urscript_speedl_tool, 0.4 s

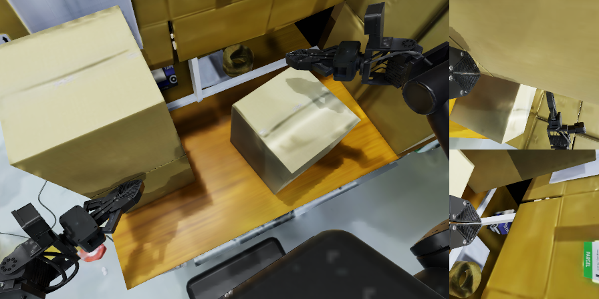R 174 553 476, -84 39 37, 44 9 89, 0. L -198 593 145, 65 27 71, 76 -21 -62, 0. Camera 896, 0 93 37, 100 0 0

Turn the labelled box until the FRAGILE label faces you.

speedl(in_tool([-0.056, 0.060, -0.050, -0.07, -0.12, 0.08]), a=5) # right
rq_move(255) # right
speedl(in_tool([-0.017, 0.029, 0.114, 0.03, -0.09, 0.02]), a=5) # left
rq_move(255) # left
